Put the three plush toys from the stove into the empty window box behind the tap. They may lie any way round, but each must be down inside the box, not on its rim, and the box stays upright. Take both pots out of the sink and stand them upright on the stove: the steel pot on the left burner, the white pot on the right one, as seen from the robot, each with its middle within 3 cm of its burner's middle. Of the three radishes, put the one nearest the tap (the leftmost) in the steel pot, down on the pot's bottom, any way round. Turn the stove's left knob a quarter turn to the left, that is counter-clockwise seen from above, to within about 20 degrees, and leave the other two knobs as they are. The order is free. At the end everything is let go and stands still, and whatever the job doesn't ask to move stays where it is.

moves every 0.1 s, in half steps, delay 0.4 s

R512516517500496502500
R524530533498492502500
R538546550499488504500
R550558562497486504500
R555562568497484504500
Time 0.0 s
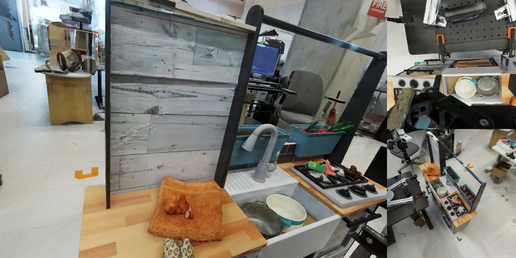C521 R605476311522597496407520468090e645387211

R555562570496484502500
R553562570496482502500
R553560568498482502500
R553560568499482504500
R553560568499484504500
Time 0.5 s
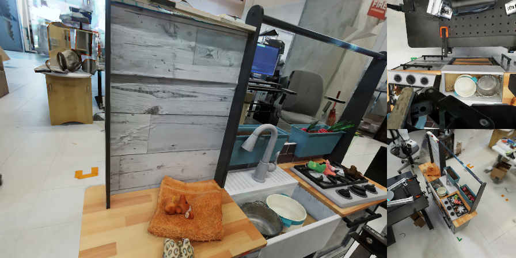C521 R611484320520598497409517461090e644385216

R555558570499484504500
R555558570498482502500
R553558572498482502500
R554556576498482502500
R552556578498482502500
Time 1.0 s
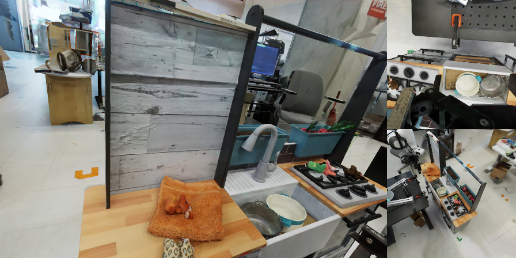C521 R619496331517598497413514452090e642383228

R554556578498482502500
R554558580498482502477
R554558580498482502477
R554558580498484502479
R554558578496484502490
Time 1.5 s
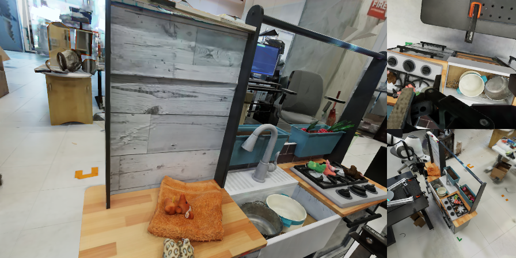C521 R628507342514599498418511444090e640383241

R552560578497484504500
R550560578499484506500
R548560581499484506500
R550560578499484506500
R550560578499484506500
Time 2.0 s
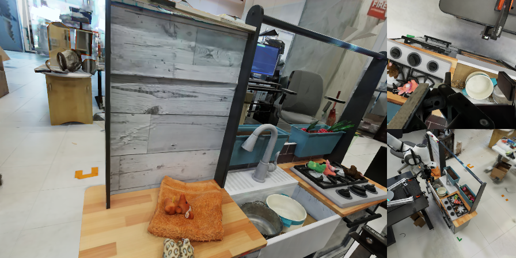C521 R637517353513599498424509435067e638385257

R550562580499484506500
R550562580499484506500
R548562581501484506500
R546564581501484506500
R544564581501482506500
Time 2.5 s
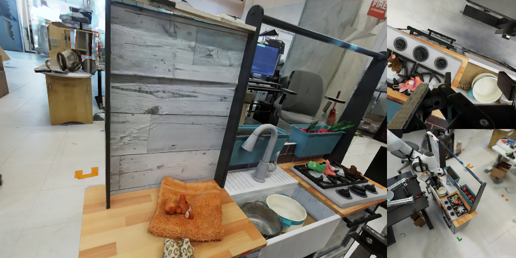C521 R646528365511599498431506428067e638391272

R544564581501482506500
R544564581501484506500
R544564581501484508500
R544564583501484508500
R544564583501484508500
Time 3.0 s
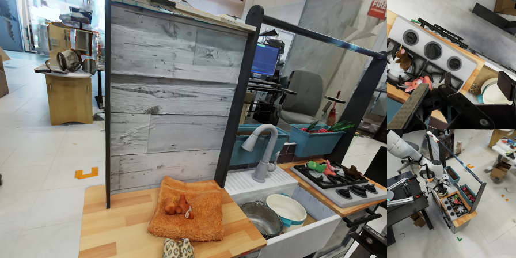C521 R655538376509600498438504421067e640400285

R544564583501484508500
R542564581501484508500
R542564581501484508500
R542564579499484510500
R542562577499484510500
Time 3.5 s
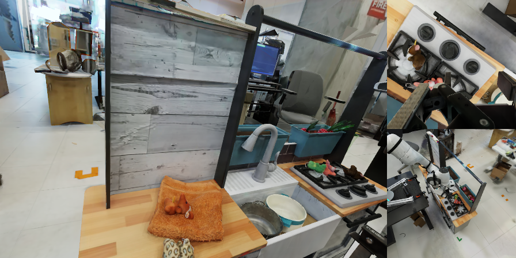C521 R664550389507600499448503415067e645412298

R530546561499488508500
R527542555499490508500
R522538550499490508500
R520534548499490508500
R517528540499492506500
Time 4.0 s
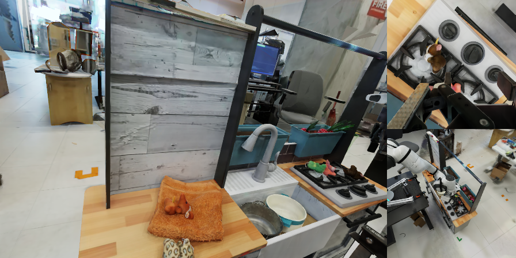C521 R672560399505600500455502411067e650424306

R515524536499494506500
R512520531499494506500
R509518527499496506500
R509516525499496506500
R509514523499496506500
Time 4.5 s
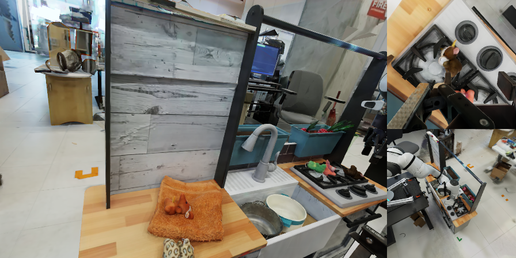C521 R676566406503600500460502408067e654434310

R509514521499496506500
R509514521499496506500
R508510517499496506500
R503508512499498506500
R501504508
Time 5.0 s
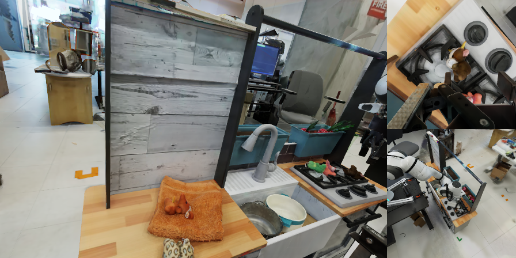C521 R678569410503600500463501407067e655440312

R499502506
R499500504
R499500504
hold
hold
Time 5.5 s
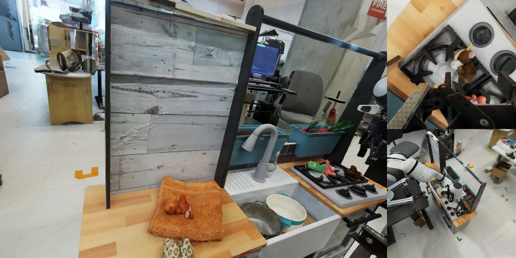C521 R679571412502600500464501407067e656443312

R497526504499494504500
R495548507499490504500
R497548508500490504500
R499556508500492504500
R501552510500494502500
R502548514
R502542514502496502500
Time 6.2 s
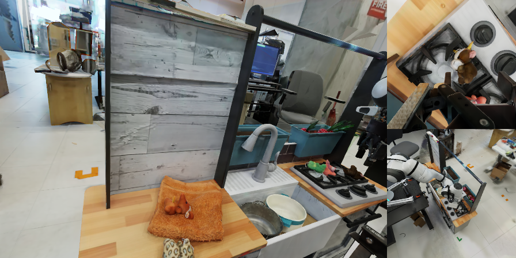C521 R679574412501600500466500406067e657445313

R504536514
R504530514
R506524513
R505522511
R503522510
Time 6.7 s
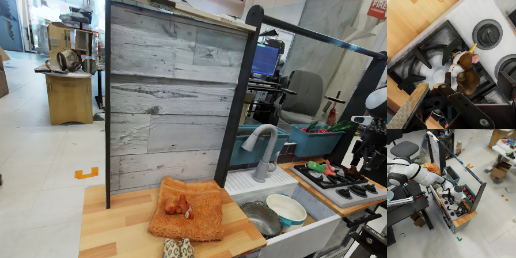C521 R678583411500600498469499405067e657453314

R503522510
R503518510
R503512510504498500460
R503506510504498500460
R505502509504498500460
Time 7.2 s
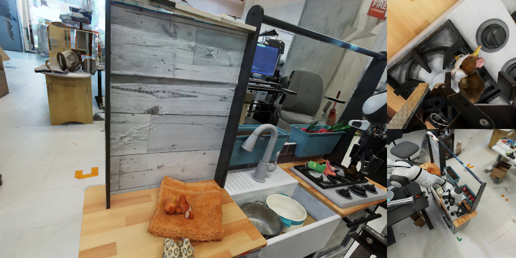C521 R678587412500600498469499405067e657457315

R505502509504498500460
R503502508504498500460
R503504506502498500466
R503504506502498500469
R503504506502498500469
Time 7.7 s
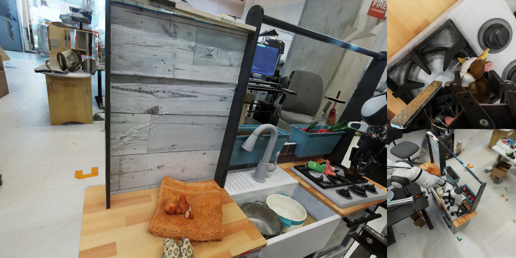C521 R678588412500600499469499405039e657459315

R503502506502498500469
R503502506
R503502506
R505502505
R505502505
R504502503
R504502503
R502502504
R502502504
R502502504
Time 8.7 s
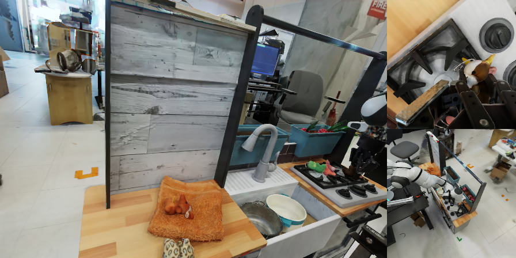C521 R678589413500600499470499405031e657459315

R502502504
R502502504
R502502504
R502502504
R502502502
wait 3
R501478496
R503458492
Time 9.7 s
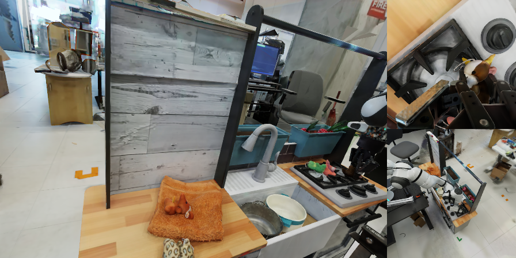C521 R678589413500600499470499405031e658459315

R494430485502502502490
R485406478
R466394472502504504490
R450390468503506506490
R437394465503508506490
R431400462503512508490
R429406460503512508490
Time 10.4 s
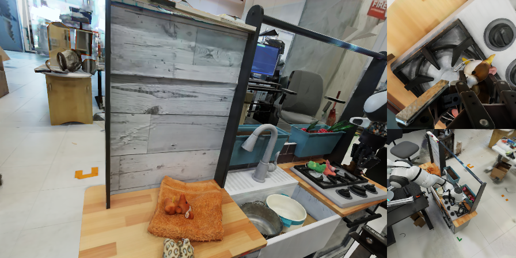C521 R679583415500600502470502405031e658455314

R425410461503514508490
R421418461503514508490
R415424464503516508490
R409432465503516508490
R407438465503516508490
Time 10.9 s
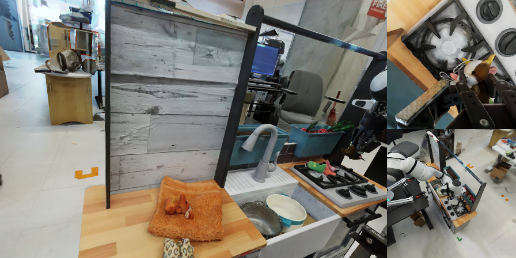C521 R669567416496600507469506405031e656440311

R405446465503516508490
R405450467503516508490
R405456467503516508490
R408460469505516507490
R408464469505514507490
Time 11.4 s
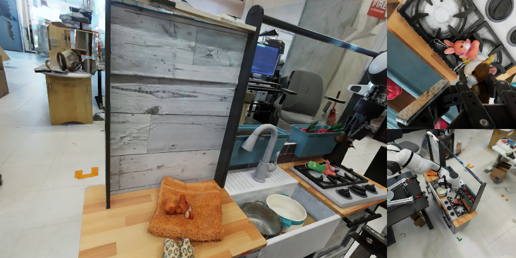C521 R653556416492599512464508407031e652429308

R408466469503514508490
R408470471503516508490
R408472473503516508490
R408474473503516508490
R408476473503516508490
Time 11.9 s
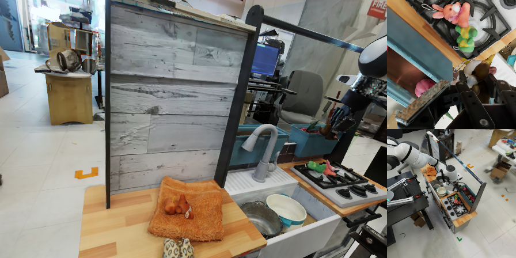C521 R635551416488598517459510409031e647424306

R410476475503516508490
R410476475503514508490
R410476475503514508490
R412476475503514508490
R412478476503516508490
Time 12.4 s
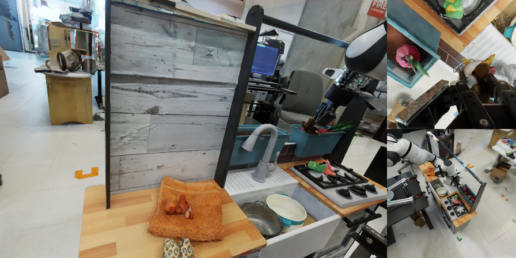C521 R617548416484596521455512412031e641422306

R412478476503516508490
R412480476503516508490
R412482476503514508490
R414484476503514508490
R415488478501514508490
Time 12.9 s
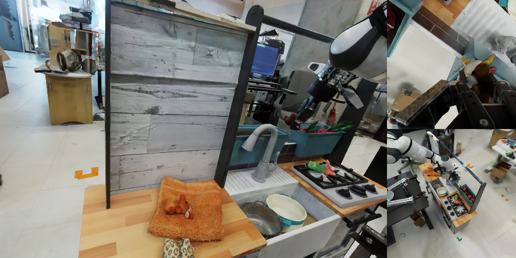C521 R598546416480594526450513414031e634422305

R417490478501516508490
R417494478503516508490
R415498480503516508490
R417504480503514508490
R420510476503514506490
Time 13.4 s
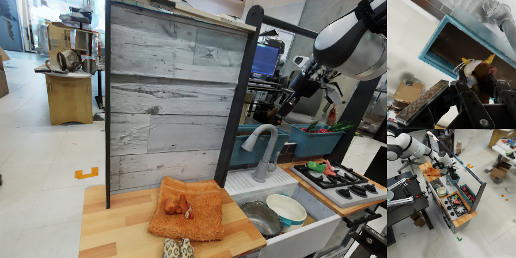C521 R578543415476592531446513417031e626422304

R422512473505514505490
R428522473503514506490
R436528472500514504490
R457526479498514502490
R476532487496512500490
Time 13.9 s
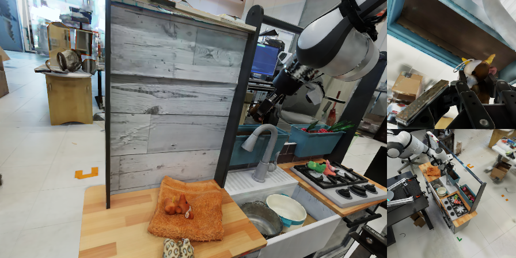C521 R562543411472590534442513420031e619423303

R489534495494510499490
R498534500494510499490
R502530502494510499490
R504528501494508497490
R504524500494508497490
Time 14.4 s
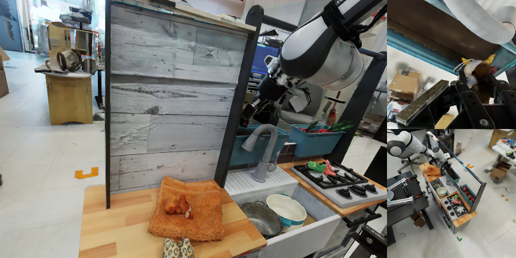C521 R550548406471589535439511421031e612426303

R504522500494508497490
R504520498492508497490
R506520497491506495490
R506520497491506495490
R506514497494506497514
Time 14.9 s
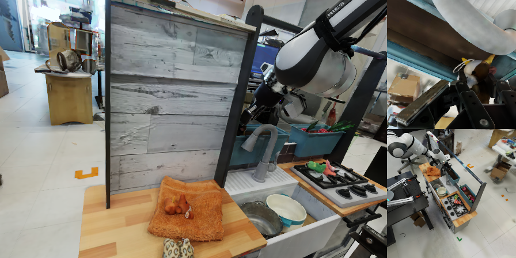C521 R549553407472590534438510422031e611430304

R506510497494506497510
R506506497494506497510
R505502495494506497510
R505500495496506497500
R507502495496506497500
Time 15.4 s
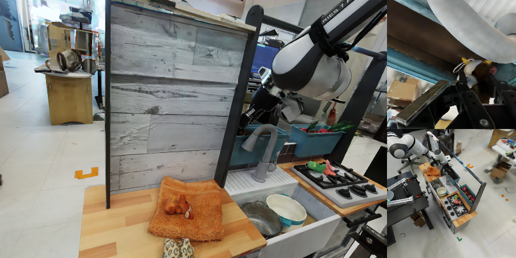C521 R549556407472591532438509422031e610432305

R507502493496506497500
R507502493496506497500
R507502495496506497500
R507502495496506497500
R507502495496506497500
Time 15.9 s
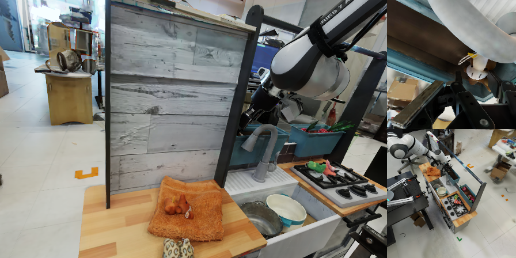C521 R549557407472591532438509422041e610433305

R507502493496506497500
R507502493496506497500
R505502493496506499500
R505500493496506499500
R507500495496506499500
R505500495496504499500
R505500495
R505500495
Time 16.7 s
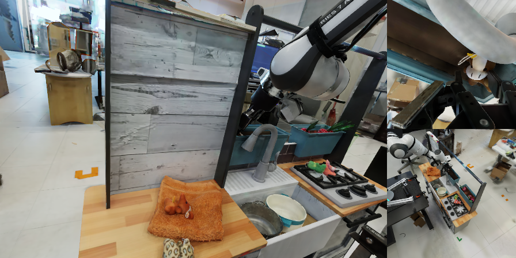C521 R549557407473591532438509422041e609433305

R505500495
R505500495
R503500496
R503498496
R501498496
R501496496
R502496498
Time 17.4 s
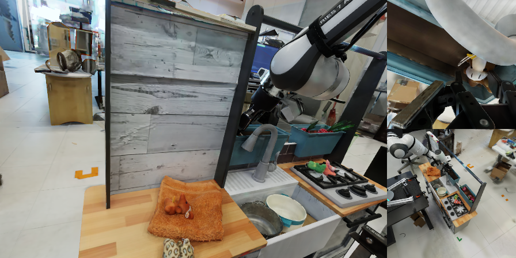C521 R549557407474591531437508423041e609433305

R502496498
R502496498
R504470498504500501500
R506444499510500503500
R525426503512500503500
R545416503514498502500
R573430501510496499500
R593444501507492495500
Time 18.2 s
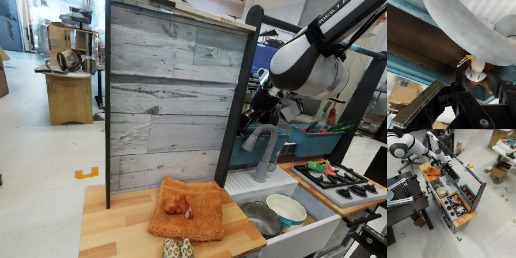C521 R549557407474591531436508423041e609432304

R603460501503490494500
R601470500501488494500
R598478498499486492500
R596480494499486492500
R594484491497484490500
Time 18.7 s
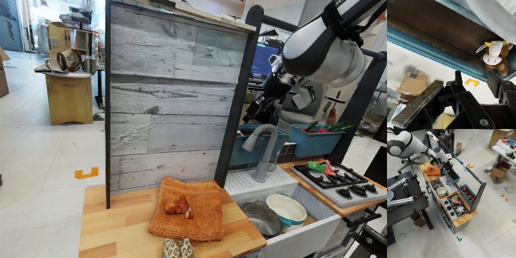C521 R558546412475589537436513425041e613426303

R593488487497484490500
R593494483497484490500
R592500479499484492500
R589508473499484492524
R589514467497484492524
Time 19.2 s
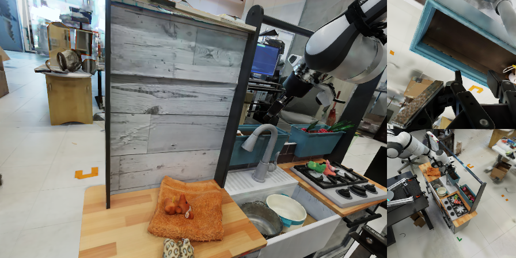C521 R577544415478591536439516422041e623422304

R586518463497484492522
R582520460499484492512
R580524460499484492500
R578526460499486492500
R576528466501486492500
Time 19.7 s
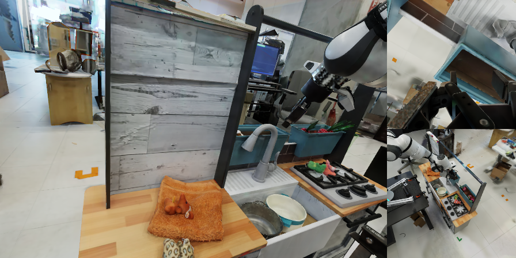C521 R596547414481593533444517419063e632421304

R575530473501486492500
R576532481503484492500
R577538489503484494500
R578544498503484494500
R575548507503486494500
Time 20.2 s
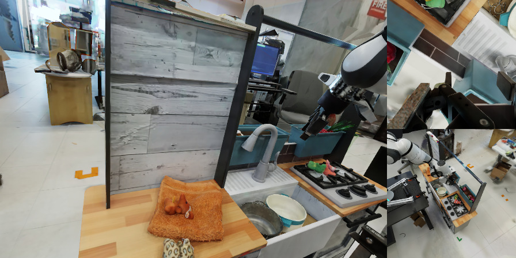C521 R611554410485595529448517416066e638421305

R550536510503488496500
R541532519505488495500
R535528524505488495500
R535528526503488496500
R531524524504490498500
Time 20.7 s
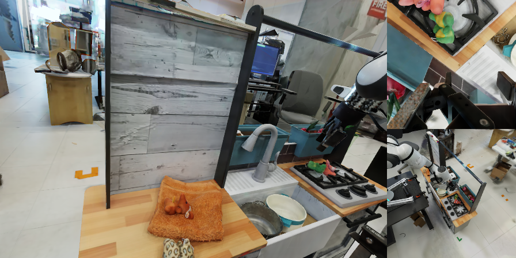C521 R626561407488596526453517413066e645423306

R529522523504490498500
R525520519502490498500
R520518516502490498500
R518516516502492498500
R516514514502492498500
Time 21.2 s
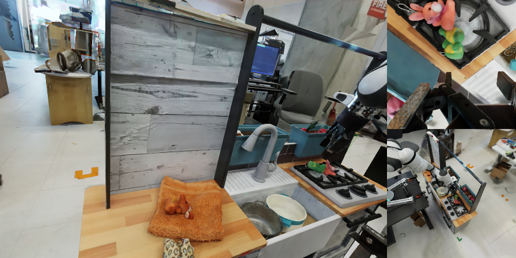C521 R633566409489596526456518412066e647428308

R516514514502492498500
R518514512502492498500
R513512510502492498500
R511508509502492500500
R505506507502492500500
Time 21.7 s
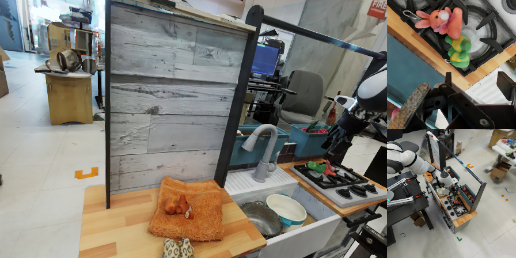C521 R637568411490596525457519412066e649431309

R503502508502492500500
R501502506504492500500
R501502506504492500500
R500502504502492500500
R501502506502492500500
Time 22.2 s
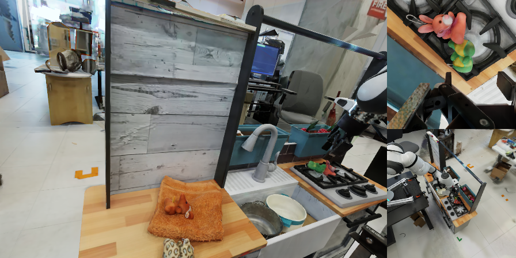C521 R639570412491596525457519411066e649432310

R500502504502494500500
R501502506504494500500
R500502504504494500500
R500502504504494500500
R500502504504494500500
R500502504504494500500
R504526514504492500510
R507548523504494501510
R507546523502494502508
R503554528
R497552529
R493548529
R493542527
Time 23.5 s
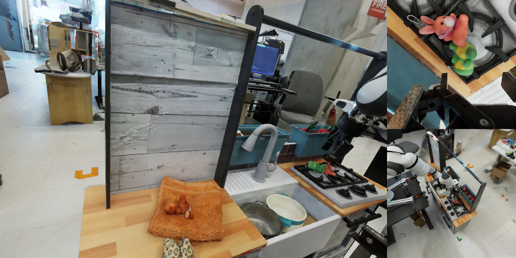C521 R639572412491597524460519410076e650435311

R493536523
R491528521
R490524519
R488520518
R490520515
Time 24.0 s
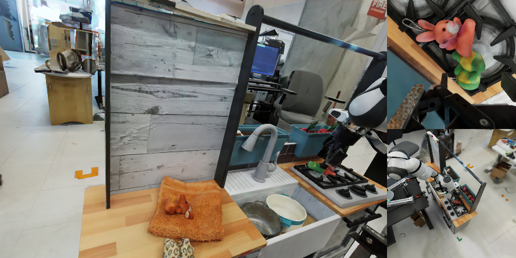C521 R640581415491597524460519410075e651443314

R490520515
R490516513
R489512511502498502460
R489506509502498502460
R489502507502498502460
